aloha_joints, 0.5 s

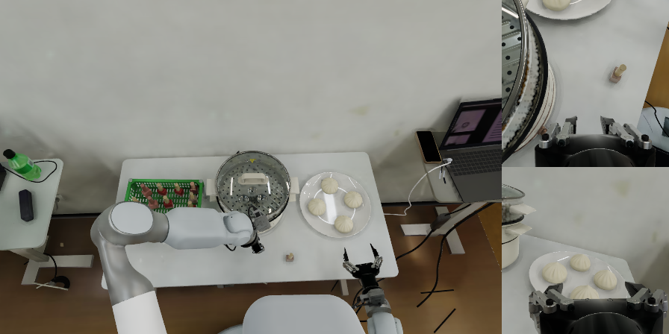R joints -107 69 50 118 12 -4 -7, 389 -383 174, 95 -2 -32, 7 -96 25, 90. L joints 139 71 -77 -100 -103 31 -5, 420 -26 126, 10 -28 -95, -93 -37 1, 38. Camera 76 37 1348, 49 -3 -87, -3 -100 1
[2.431, 1.236, -1.348, -1.744, -1.798, 0.548, -0.095, 0.42, -1.860, 1.211, 0.875, 2.053, 0.213, -0.072, -0.126, 1.00]

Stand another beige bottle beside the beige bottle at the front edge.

[2.295, 1.132, -1.260, -1.822, -2.022, 0.504, -0.199, 0.43, -1.860, 1.211, 0.875, 2.053, 0.213, -0.072, -0.126, 1.00]
